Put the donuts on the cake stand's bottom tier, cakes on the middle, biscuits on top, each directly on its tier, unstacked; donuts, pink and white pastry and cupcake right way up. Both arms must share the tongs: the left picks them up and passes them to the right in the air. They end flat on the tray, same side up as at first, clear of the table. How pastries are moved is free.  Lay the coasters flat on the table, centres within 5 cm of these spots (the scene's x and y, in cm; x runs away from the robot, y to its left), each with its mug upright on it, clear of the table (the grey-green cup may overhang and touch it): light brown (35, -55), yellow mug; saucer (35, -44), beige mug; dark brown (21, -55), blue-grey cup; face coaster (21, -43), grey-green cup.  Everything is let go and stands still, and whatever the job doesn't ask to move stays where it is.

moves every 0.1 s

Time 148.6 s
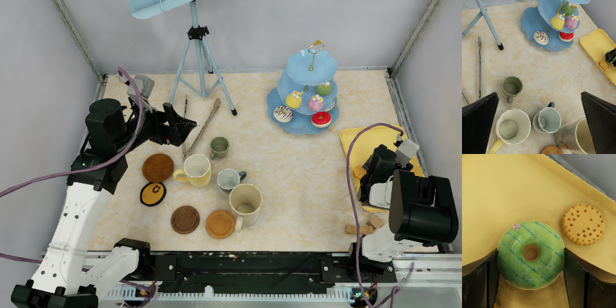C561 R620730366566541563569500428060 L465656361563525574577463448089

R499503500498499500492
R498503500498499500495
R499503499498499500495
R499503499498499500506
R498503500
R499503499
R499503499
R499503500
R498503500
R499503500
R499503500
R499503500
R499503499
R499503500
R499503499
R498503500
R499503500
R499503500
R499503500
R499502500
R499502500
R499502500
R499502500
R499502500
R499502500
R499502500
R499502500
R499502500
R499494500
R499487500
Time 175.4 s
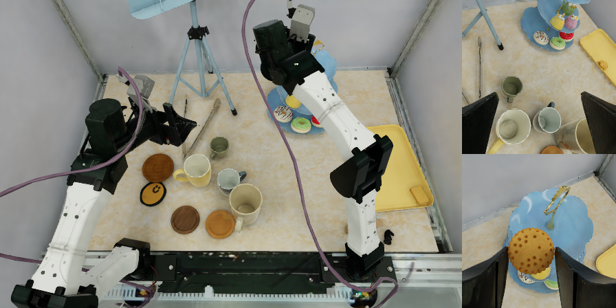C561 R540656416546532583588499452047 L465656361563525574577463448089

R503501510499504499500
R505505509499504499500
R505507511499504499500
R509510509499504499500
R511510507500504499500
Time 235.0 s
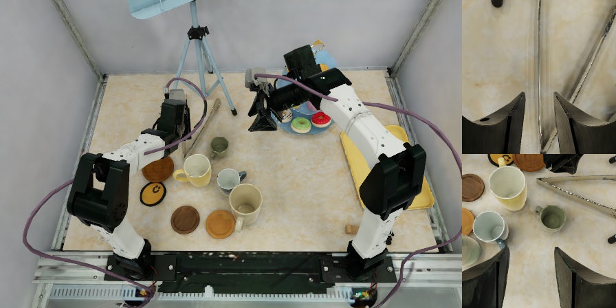C561 R505675373412548500501502600046 L451718397498563578600499503030

R500485487501496504500
R500485487501496504500
R500485487501496504500
R500485487501496504500
R500485487501496504500
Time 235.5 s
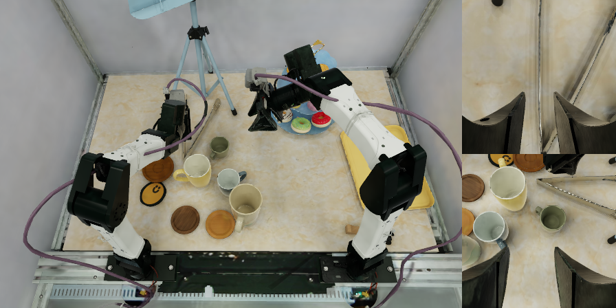C561 R505674372412547500500501600046 L451719397498563577600500503030

R500486487501496504500
R500491489500496503500
R500498493498497501500
R500504496497498500500
R500506497497499499500
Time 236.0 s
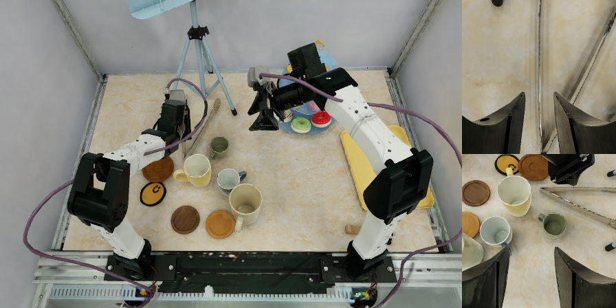C561 R505670370410544498497499600046 L451719397498563577600500503030

R500505498
R500505499
R500505499
R500505499 L500504499
R500505499 L499508498
R500505499 L499513497500499500500
R500505499 L499516498
R499504500 L500516499
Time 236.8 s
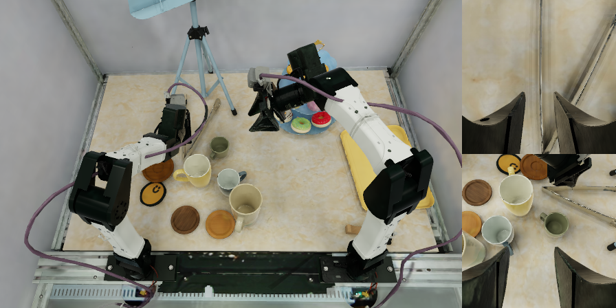C561 R505670369410544497497500600046 L450724395497564577600501503030

R499504501 L500516501501498499500
R499503501 L501513502
R499503501 L501511504502498499500
R499503501 L501506504503499499500
R499503501 L501504504503499499500
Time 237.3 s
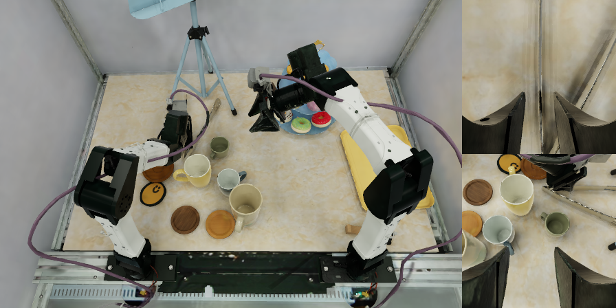C561 R505670369410544497497500600046 L450730395496565576600501503030

R499503501 L500504503502499499500
R499503501 L500503503
R499503501 L500505502
R499503502 L500507501
R499503502 L500506501
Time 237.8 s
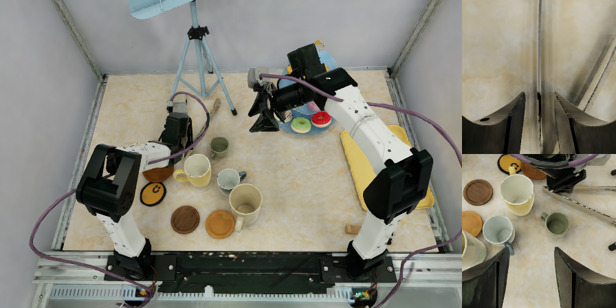C561 R505671369410544497497500600046 L450732395496564577600501504030

R499503502 L500503501
L500500502
L500498502
L500498502
L500498501
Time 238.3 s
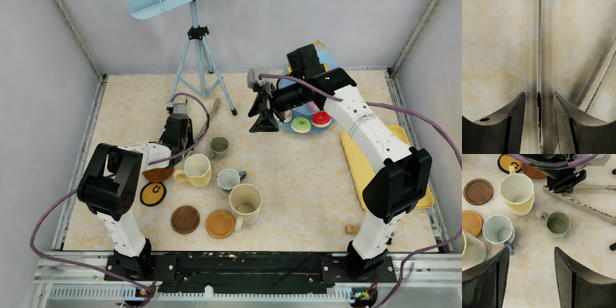C561 R505671369410544497497501600046 L450733395496564577600501504030

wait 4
R500498500
R500498500
R500498500
R500498500
R500498500
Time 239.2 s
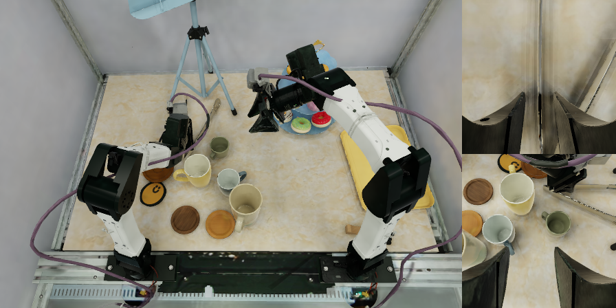C561 R505672369411545496497501600046 L450733395496564577600501504030

R500498500
R500498500
R500498500
hold
hold
hold
R500498500
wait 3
L500499501501500500470
L500499501501500500470
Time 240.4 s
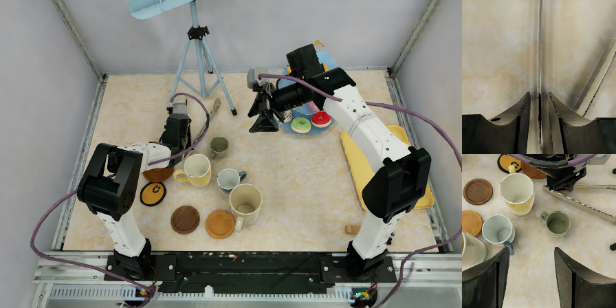C561 R505672369410544497497501600046 L450733395496564577600501504011

L500499501501500499481
hold
hold
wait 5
L501491497
L502483493
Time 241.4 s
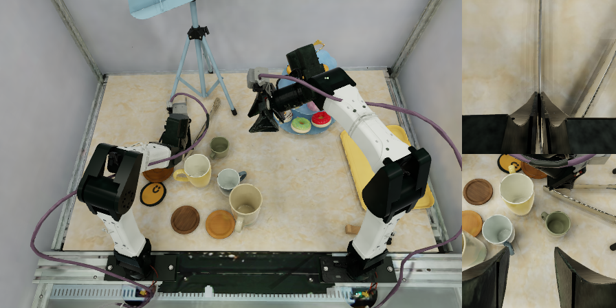C561 R505672369410544497497501600046 L450733395496563577600500505004

L503475488
L504468485
L505467480
L504471475
L501473475496503503497
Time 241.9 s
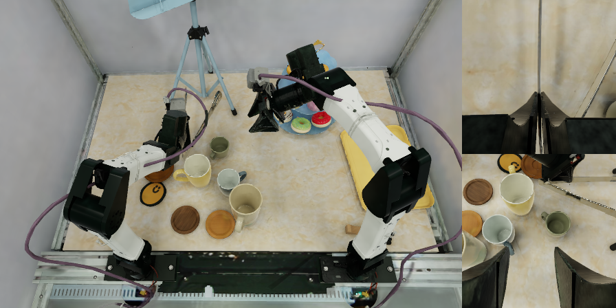C561 R505672369410544497497501600046 L452720391499560580600497503004

L498473477496506503497
L496471483496510503497
L497467489497515503497
L498463495498519503497
L497459501499521503497
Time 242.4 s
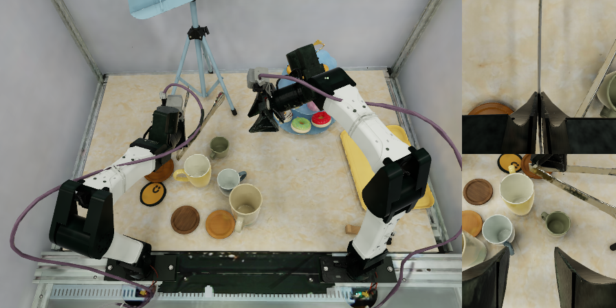C561 R505672369410544497497501600046 L451710386507562578600498492004

L500456502500525502497
L504455500500528502497
L509457494499531502497
L514459490499532502497
L521464482498533501497
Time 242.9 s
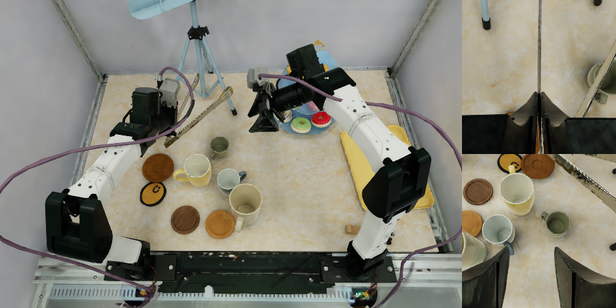C561 R505672369410544497497501600046 L452695387527562574594500466004

L526470477498534501497
L529476473498534501497
L530480472498533501497
L529484473499533501497
L529486474499533500497
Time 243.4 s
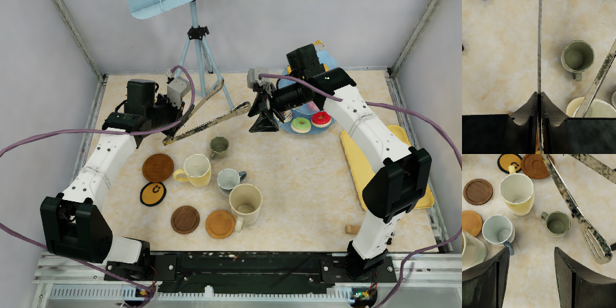C561 R505671369410544497497501600046 L459688381549563560578500437004

L529490476499534500497
L529494478499535499497
L529500479498535499497
L528503479497535499497
L527503478497534498497
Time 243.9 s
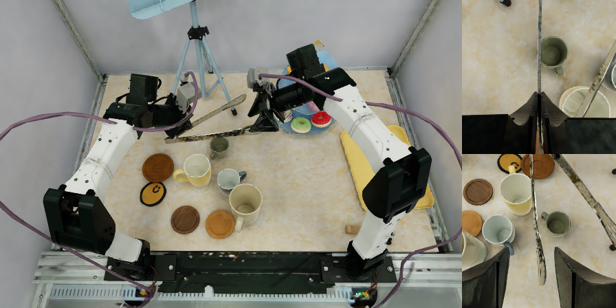C561 R505671369410544497497501600046 L466688377565565541553501415004

L527501478498534497497
L525500478498532497497
L524500478498529497497
L521499478497526496497
L519499478497523496497
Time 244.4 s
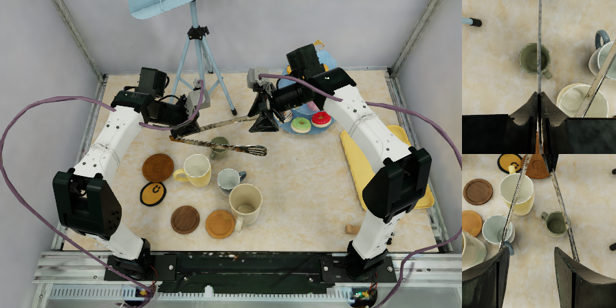C561 R505671369410544497497501600046 L471689374573565521526502404004

L518499480496520496497
L519499481496517496497
L521499481495516495497
L523499482495514495497
L525498484495512495497
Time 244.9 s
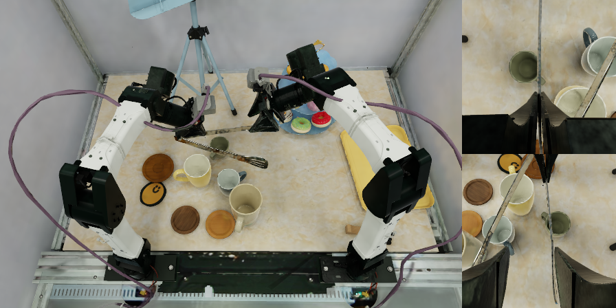C561 R505671369410544497497501600046 L475691372574566511512503401004

L526497486495510495497
L524496487495509495497
L522495490495507495497
L519495491496505495497
L519495492496504495497
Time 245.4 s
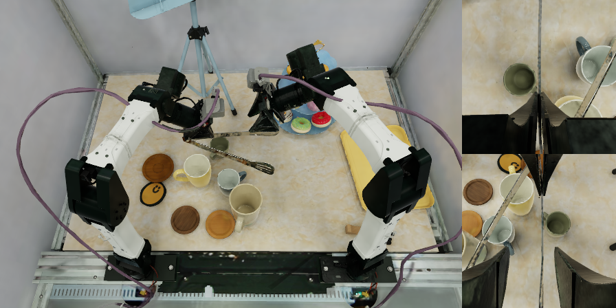C561 R505671369410544497497501600046 L481692371575566507507503400004

L516495492496503495497
L515497492495503496497
L514498492495503496497
L514499492494503497497
L512499492494503497497
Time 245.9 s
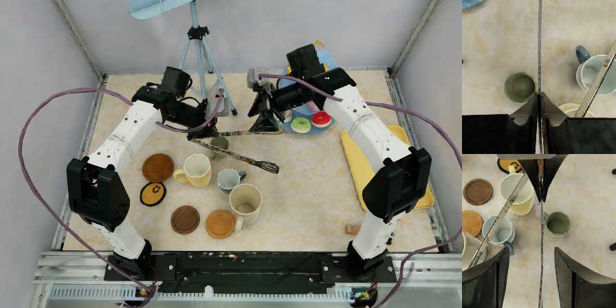C561 R505671369410544497497501600046 L484691371576565507506503400004

L510500492494503497497
L508498493495503497497
L507497493496503497497
L507497493496503497497
L507497492496503497497
L507497492495503497497
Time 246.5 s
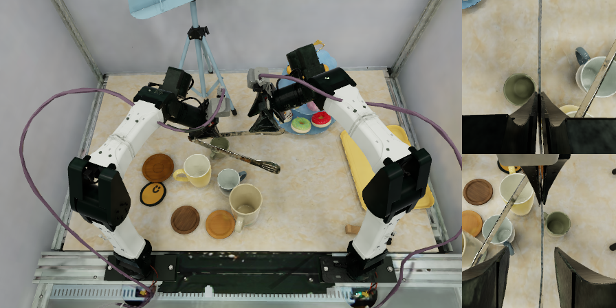C561 R505671369410544497497501600046 L485691371576564506506503400004

L506498492495503497497
L506498492495503497497
L506498492495503497497
L506498491495503497497
L506498492495503497497
L506498492495503498497
L506497492495503498497
L506497492495503497497
L506497491496503497497
L505497490495503497497
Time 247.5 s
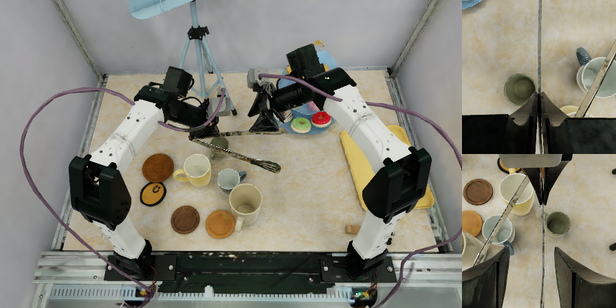C561 R505671369410544497497501600046 L485692371576564506506502400004

L505497490495503497497
L506497490495503497497
L505497490495503497497
L505497490495503497497
L506497490495503497497
L506497490495503497497
L505497490496503497497
L505497490495503497497
R499507503 L505497490495503497497
R499514506 L506497490495503497497
R499522509 L506497490496503497497
R499530511 L506497490495503497497
R500538510497500499500 L505497490495503497497
R500540509497500499500 L505497490495503497497
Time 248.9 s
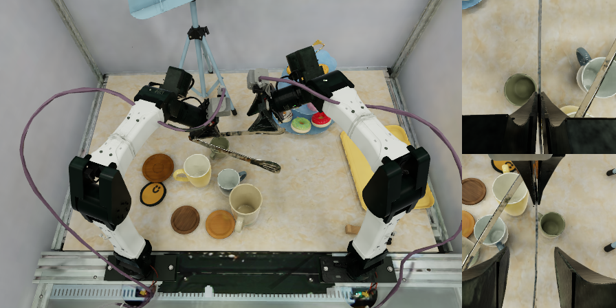C561 R505674372410543498497498600046 L485692371576564506506502400004

R500536507496499499500 L506497490495503497497
R499534505496499499500 L505497490495503497497
R499531504497499499500 L505497490495503497497
R500529502496499499500 L505497490495503497497
R500529501496499499500 L506497490496503497497
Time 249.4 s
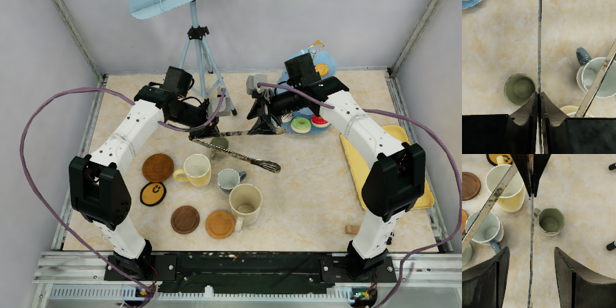C561 R504680373410543498497497600046 L485692371576564506506502400004

R500527501496499499500 L506497490495503497497
R501528500496499499500 L505497491496503498497
R501529500495499499500 L504498492496502498497
R501529500495499499500 L504498493496502498497
R501528499495500499500 L504498493497502498497
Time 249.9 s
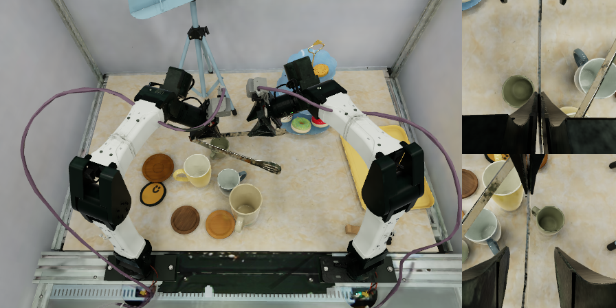C561 R504683374410543499497497600046 L485691371577564505505501400004

R501526499495499499500 L504498493497502498497
R501524499495499499500 L504498493497502499497
R501520499495499499500 L504498493497502499497
R501519499495499499500 L504498493497502498497
R501520499495500499500 L503498494497502498497
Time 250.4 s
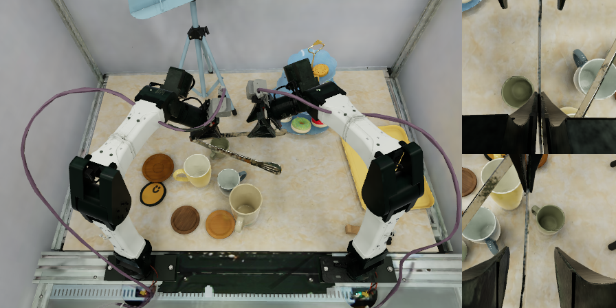C561 R504684374410543499497497600046 L486691371577564505505501400004

R501520499495500499500 L503498494497502498497
R501520499495499499500 L503498494497502499497
R501520498495499499500 L503498494497502499497
R501519498494499499500 L503498494497501499497
R501519498494500499500 L503498494497501499497
R501520498494500499500 L503498495497501499497
R501520498494500499500 L503498495497502499497
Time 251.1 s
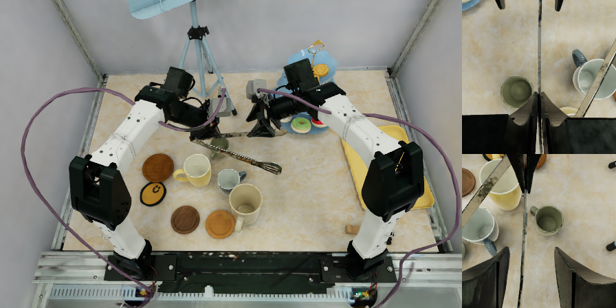C561 R504684374410543499497496600046 L486691370577564505505501400004

R502520497494499498500 L503498495497502498497
R502520497494499498500 L503498495497502499497
R502520497494499498500 L502498495497502499497
R502520497493500498500 L502498495497502499497
R502520497493500498500 L503498495497502498497
R502520497493500498500 L503498494498502498497
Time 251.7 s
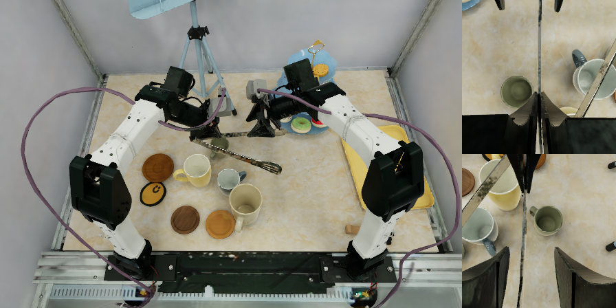C561 R504684374410543499497495600046 L486691370577564504505500400004

R502520497494499498500 L503498495498502498497
R502520497494500498500 L502498495498502498497
R502519496494500498500 L502499495498502498497
R502516496494500499500 L502499495498502498497
R502514497495499499500 L503499495498502498497
R502514497495499499500 L503498495498502498497
R501513497495499499500 L502498495498502498497
R501514497495500499500 L502498495498502498497
R501513497495500499500 L502499495498502498497
R501513497495500499500 L503498495498502498497
R501513497496499499500 L503499495498502498497
R501513497496499499500 L502499495498502498497
R501513497496499499500 L502498495498502498497
R501513497495500499500 L503498495498502498497
R501513497495500499500 L503499495498502498497
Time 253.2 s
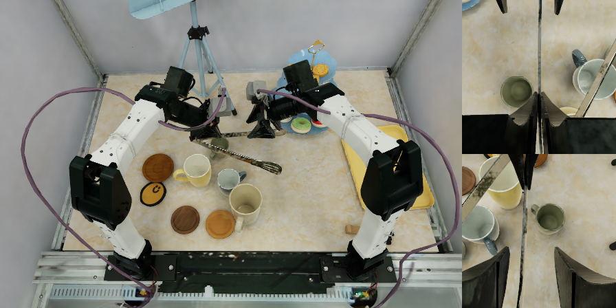C561 R504686374410543498497497600046 L486691370577564504505500400004

R501512497496500499500 L503499495498502498497
R501511497496500499500 L502499495498502498497
R501511497496500499500 L502498495498502498497
R501510498497500499500 L503498495498502498497
R501510498497500499500 L503498495498502498497
R501510498497500499500 L503499494498502498497
R501510498497500499500 L502499495498502498497
R501510498496500499500 L502499495498502498497
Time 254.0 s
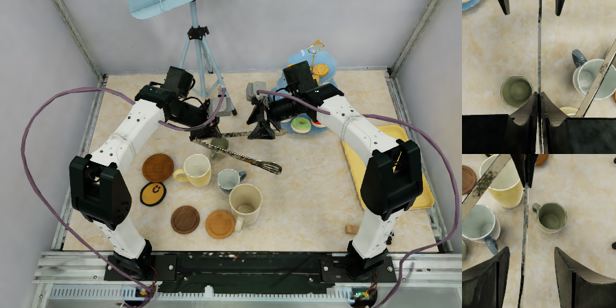C561 R504687374410544498497498600046 L486691370577564504505500400004

R501509498497500499500 L503498495498502498497
R500506499 L502498495498502498497
R501503498 L502499495498502498497
R500502499 L502499495498502498497
R500502499 L503499494498502498497
R501502499 L503498495498502498497
R500502499 L502498495498502498497
R500502499 L502498495498502498497
R500502499 L502498495498502498497
R500502499 L503498495498502498497
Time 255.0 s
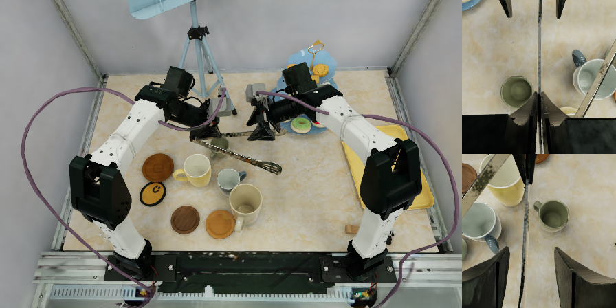C561 R504688374410544497497500600046 L486691370577564504505500400004

R501502499 L502498495498502498497
R500502499 L502499495
R500502499 L502499495
L501499495
L501500496
R500502499499500500460 L501499496
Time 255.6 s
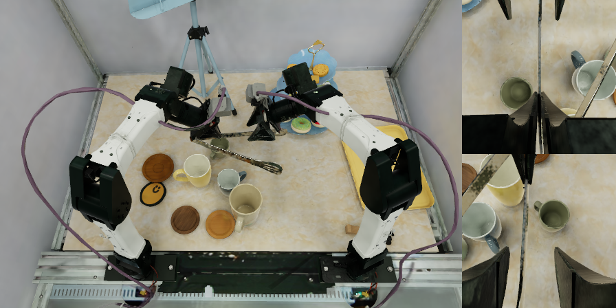C561 R504689373410544497497500600040 L486691370577563504505500400004

R500501499499500500460 L501499496
R500501499499500500467 L501500496
R501501502501500500494 L502499493497502499497
R501501502 L502499494498503499497
L502500494499503499497
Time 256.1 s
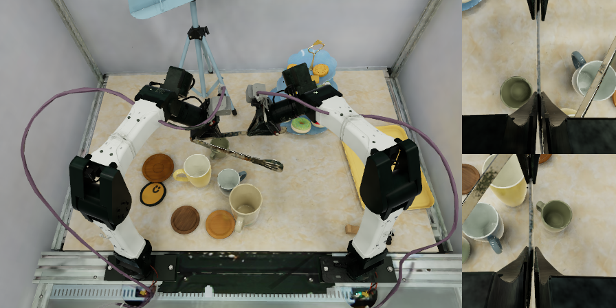C561 R504689373410544496496501600005 L486691370577563505507499400004

L502499494499503499497
L502500494499503499497
L502500494499503499497
L502499494499503499497
L502499494499503499497
L502500494499503499497
L502500494499503499497
L502500494499503499497
L502500494499503499497
L502499494499503499497
L502499494499503499497
L502499494499503499497
L502499495499503499497
L502499495499503499497
L502499495499503499497
L501499495500503499497
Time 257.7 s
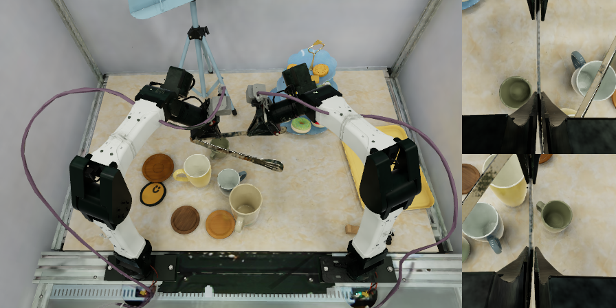C561 R504689373410544496496501600005 L486691370577563504507499400004

L502499494500503499497
L501499495500503499497
L501499495
L501499495
L502498495
L501499495
L501499495
L501498495
L501499495
L501499495
L501499495499502499523
L501499495499502499523
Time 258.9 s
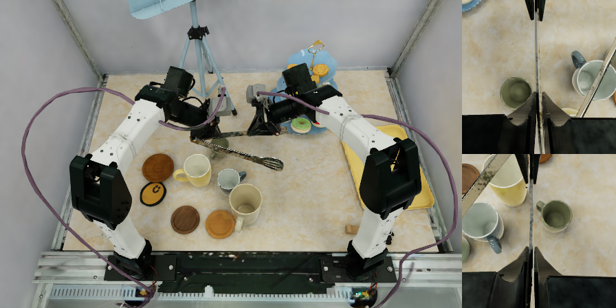C561 R505689373410544496496501600004 L486691370578563503504500400015

L501499495498501500519
R497498499 L499501498
R496497498 L498502499498498503500
R496497498 L497503500498497503500
R496497498 L497503501498497503500
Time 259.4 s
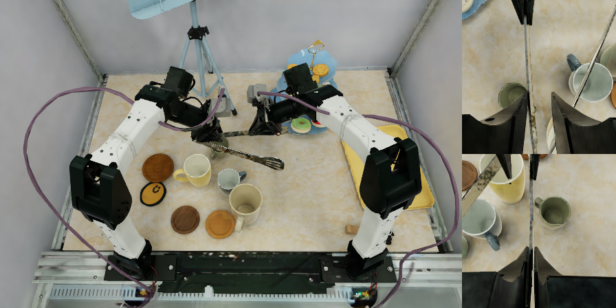C561 R505690374411545497497501600004 L487690369579561501501500400025

R496496498 L494493501498497503500
R496496498 L492483501498497503500
R497497499 L489473501498496503500
R497497499 L486471501497496503500
R497498498 L479476500496496503500
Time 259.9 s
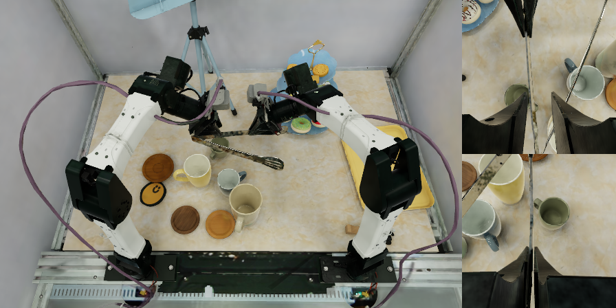C561 R505690374410544497497500600004 L487679368580560501499502400025

R497498497 L471480500495495504500
R509494498 L460487500494487506500
R521490498 L455490498494480508500
R535489496499502501497 L458496496494475509500
R543486493499504502497 L460496495496471510500
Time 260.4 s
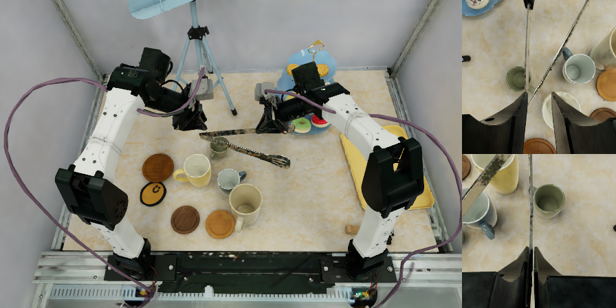C561 R513691377411547501502501600004 L477672367579561507510499401025

R531483488500503503497 L468500497497475510500
R530481482500504505497 L471504504498475509500
R530480480500506506497 L472509511498474509500
R536482480500509506497 L470512512497472510500
R527482486501507506497 L473508512499476509500
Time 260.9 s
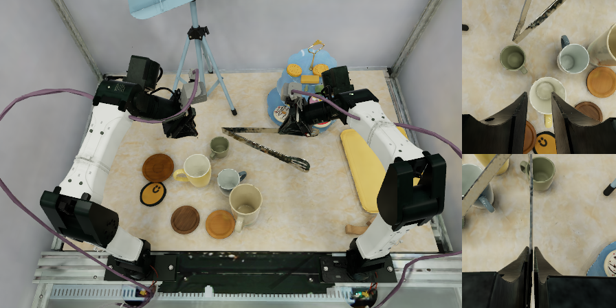C561 R529689375413547513515501599004 L471672363573566519529496404025

R526481489502508507497 L472505512500476508511
R526482489501509507497 L469506511500474508511
R532485486499512508497 L466508509499472508508
R538483486500514508497 L461509507499471509515
R537481486501514508497 L458510506499471509514
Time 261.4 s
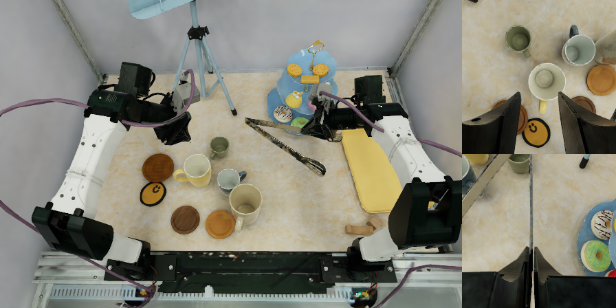C561 R545687373416545531534499594004 L464673361565570529546495411045

R534482485501513508497 L456511506499471509510
R533485483501513508497 L456514506499472508516
R533489481501513508497 L458515506500473508516
R533490479501513508497 L458517505500474507512
R519490484501507507497 L467512508501478506500
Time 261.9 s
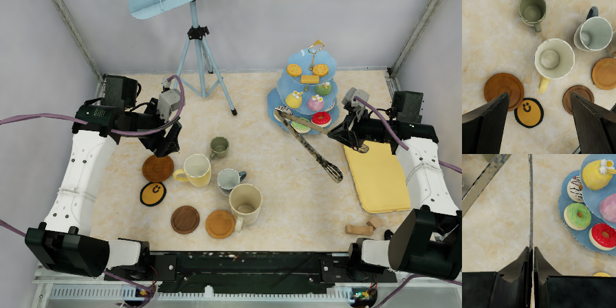C561 R563685369425541551555498583004 L454677357554575539563494423065

R518492484502507507497 L468514509501478506515
R520496482502508508497 L469516510501476507515
R525499478502510509497 L466521508500474507510
R532498481505513509497 L465523507499472508509
R530498484507513509497 L464524508498470508508
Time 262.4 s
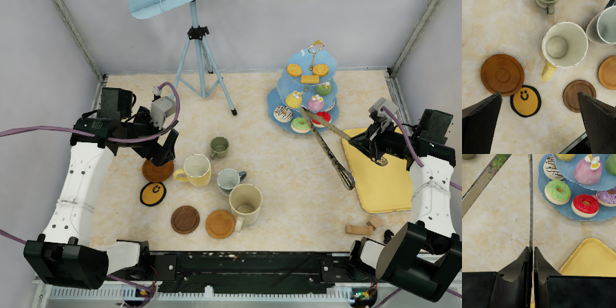C561 R577686364435537566571499571004 L448683355545578544575494434085

R524499488507510509497 L467522509499471508506
R525501491506510507497 L467523510498471508500
R526503493505510506497 L467522510498471509500
R528506493504511505497 L467522509498470509500
R530510493503511504497 L468523508498470508500
